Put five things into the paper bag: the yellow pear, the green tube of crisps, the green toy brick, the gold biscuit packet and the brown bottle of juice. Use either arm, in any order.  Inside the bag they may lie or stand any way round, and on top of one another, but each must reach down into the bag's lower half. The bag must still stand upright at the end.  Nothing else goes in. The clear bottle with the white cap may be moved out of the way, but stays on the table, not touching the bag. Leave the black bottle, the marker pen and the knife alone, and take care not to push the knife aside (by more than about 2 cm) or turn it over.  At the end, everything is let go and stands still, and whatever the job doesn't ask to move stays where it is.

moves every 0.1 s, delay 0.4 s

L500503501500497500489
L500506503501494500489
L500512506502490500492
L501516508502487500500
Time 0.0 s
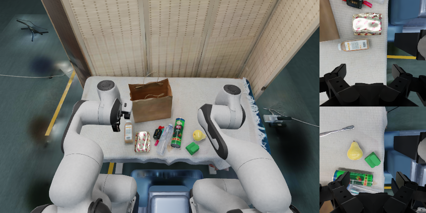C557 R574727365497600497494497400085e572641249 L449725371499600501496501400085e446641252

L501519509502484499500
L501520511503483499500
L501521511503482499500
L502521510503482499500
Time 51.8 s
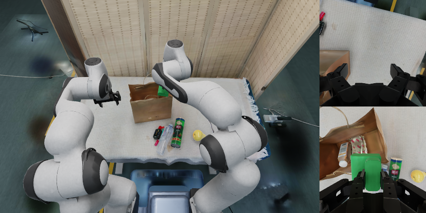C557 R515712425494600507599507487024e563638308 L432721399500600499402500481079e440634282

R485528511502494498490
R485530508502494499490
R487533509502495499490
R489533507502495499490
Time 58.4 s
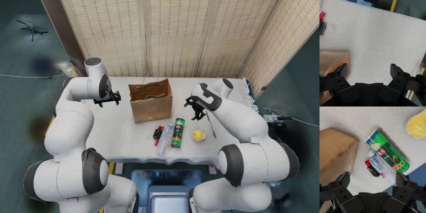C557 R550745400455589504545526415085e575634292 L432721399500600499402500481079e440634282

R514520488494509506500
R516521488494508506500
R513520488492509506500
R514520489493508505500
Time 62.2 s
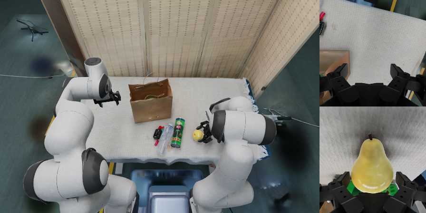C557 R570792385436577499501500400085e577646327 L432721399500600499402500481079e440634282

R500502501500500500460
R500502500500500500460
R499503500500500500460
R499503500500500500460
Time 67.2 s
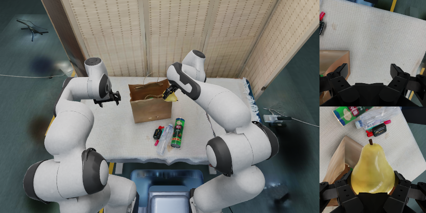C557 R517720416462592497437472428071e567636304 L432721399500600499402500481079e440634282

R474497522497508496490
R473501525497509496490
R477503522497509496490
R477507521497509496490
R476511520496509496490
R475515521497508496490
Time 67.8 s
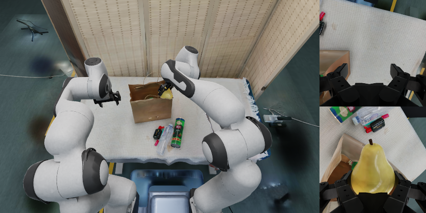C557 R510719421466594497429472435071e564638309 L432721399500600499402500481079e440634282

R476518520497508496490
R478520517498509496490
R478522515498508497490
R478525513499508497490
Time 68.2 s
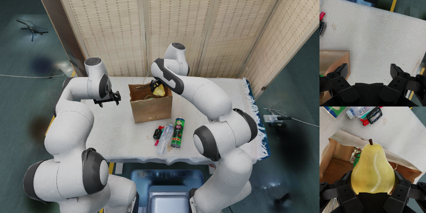C557 R500722429471596497419474447071e559643319 L432721399500600499402500481079e440634282

R480526512499508497490
R482526511499508497490
R482528510499507497490
R483529509500507497490
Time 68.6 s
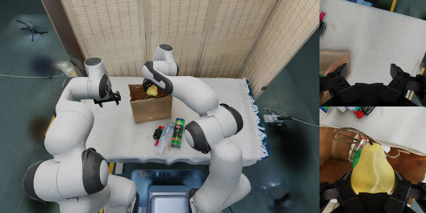C557 R491730435476597497413477457071e553649327 L432721399500600499402500481079e440634282

R483529507500507498490
R484531505500507498490
R487532505500506498490
R489531505500505498490
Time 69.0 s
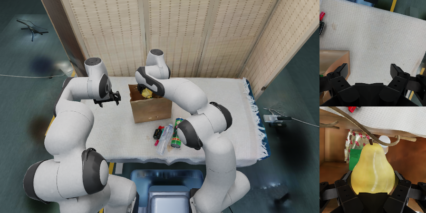C557 R483742439480598498407481469071e546656334 L432721399500600499402500481079e440634282

R493518504500503499490
R497513503
R499513502
R498519501
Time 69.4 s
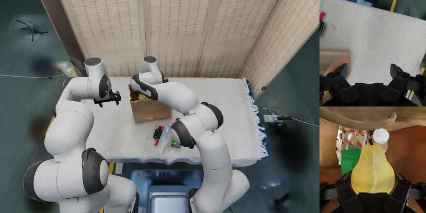C557 R476756440483599499404484478071e541662338 L432721399500600499402500481079e440634282

R498517502501501501490
R498509501
R499506500
R499507499
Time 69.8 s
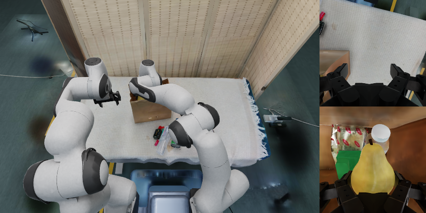C557 R475762441485599499403485480071e539666339 L432721399500600499402500481079e440634282

R499509500e494504500
R499509500e493504500
R499507500
R499505500500500500515
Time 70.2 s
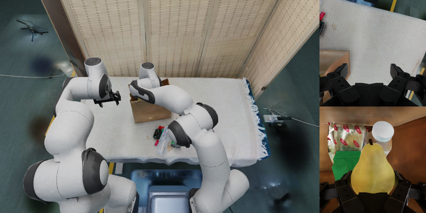C557 R475766441485599500403485480071e538667340 L432721399500600499402500481079e440634282

R500504501500500500515
R500503501500500500515
R500502501500500501509
hold
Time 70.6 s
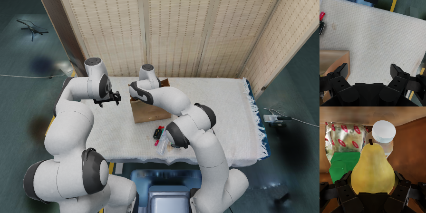C557 R475769441484599500403485480071e537668340 L432721399500600499402500481079e440634282

hold
hold
hold
hold
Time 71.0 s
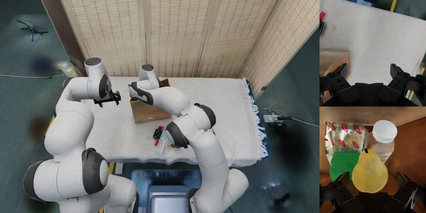C557 R475769441485599500403485480085e537668340 L432721399500600499402500481079e440634282

hold
hold
hold
R500491500
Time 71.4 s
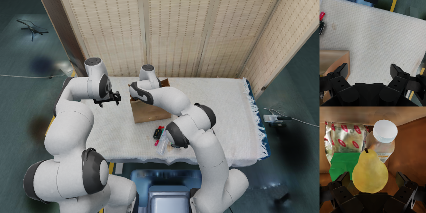C557 R475769441484599500403484480085e537668340 L432721399500600499402500481079e440634282

R500482501
R503466499
R506457497498501499500
R518452491495501499500
R528451487493501499500
R537455485492502499500
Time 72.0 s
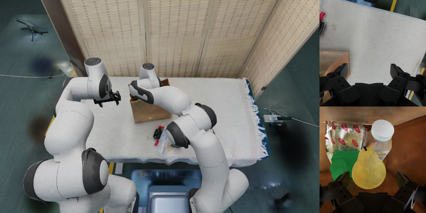C557 R474765441483599500403483480085e538667339 L432721399500600499402500481079e440634282

R538457483492502500500
R538462479491501500494
R541464478491501500494
R537473480491502501495
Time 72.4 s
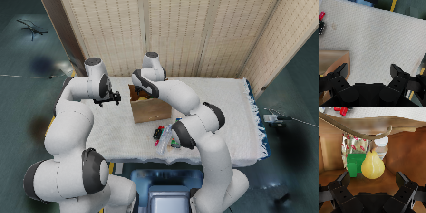C557 R483745438484598494403483483085e543659335 L432721399500600499402500481079e440634282

R530481482493502501500
R526487482493501501500
R518490487495500500500
R521493486495501501500
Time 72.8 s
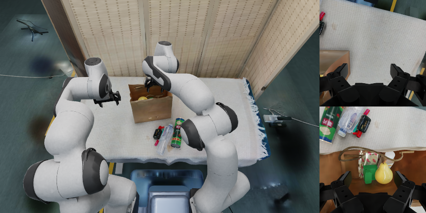C557 R499729431483597482403481488079e551652331 L432721399500600499402500481079e440634282

R525500482494502502500
R531501477492502503500
R523498485495501502500
R518505486495500502500
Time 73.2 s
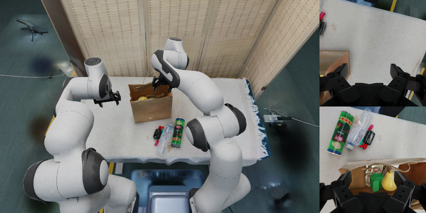C557 R509724425482595474403479491079e556649328 L432721399500600499402500481079e440634282

R518514483494501503500
R528519479492502504500
R522510487495501503500
R515511488495500503500
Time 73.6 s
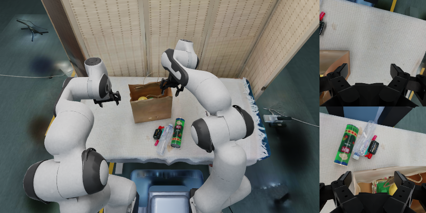C557 R520724419479592466403475495079e560646325 L432721399500600499402500481079e440634282

R514518487494501503500
R523527484492502504500
R518519490495501503500
R512516492495500503500
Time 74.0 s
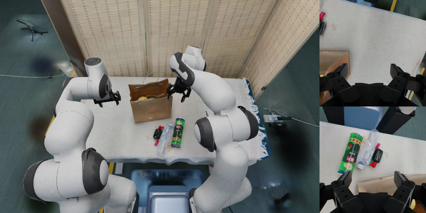C557 R528730413474587458404471498079e563645325 L432721399500600499402500481079e440634282

R512520491493501503500
R520531490491502504500
R516523495494501503500
R509518497494500501500
